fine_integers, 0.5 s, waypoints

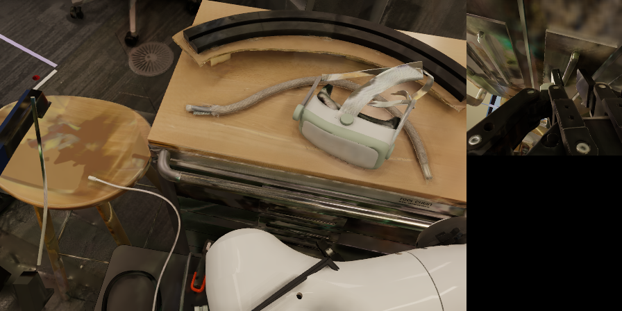R 328 -118 -269, 68 70 21, 28 1 -96, 21. Camera -102 14 794, 51 11 -85, 21 -98 0
32810,-11795,-26941,-13504,3983,-8056,2118

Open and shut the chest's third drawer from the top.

33592,-11824,-26933,-13655,4135,-7949,2076
